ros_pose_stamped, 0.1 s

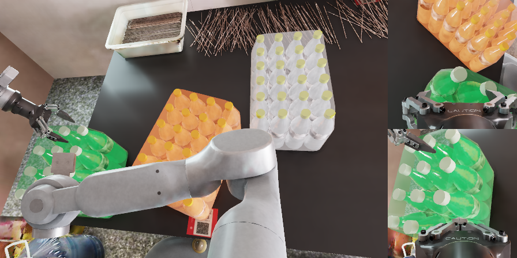R 262 287 251, 24 52 -82, 17 -86 -49, 0. L 435 366 269, -12 -50 -86, -88 -35 33, 101. Camera 154 -211 858, 43 23 -87, 11 -97 -21
right_pose: {position: {x: 0.2621, y: 0.2868, z: 0.2509}, orientation: {x: -0.953, y: -0.049, z: -0.142, w: 0.264}}
right_gripper: {position: 0.0000}
left_pose: {position: {x: 0.4351, y: 0.3665, z: 0.2687}, orientation: {x: 0.816, y: -0.512, z: 0.085, w: 0.254}}
left_gripper: {position: 0.1010}

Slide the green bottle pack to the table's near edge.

right_pose: {position: {x: 0.2569, y: 0.2960, z: 0.2569}, orientation: {x: -0.949, y: -0.055, z: -0.138, w: 0.278}}
left_pose: {position: {x: 0.4324, y: 0.3691, z: 0.2677}, orientation: {x: 0.816, y: -0.512, z: 0.081, w: 0.256}}
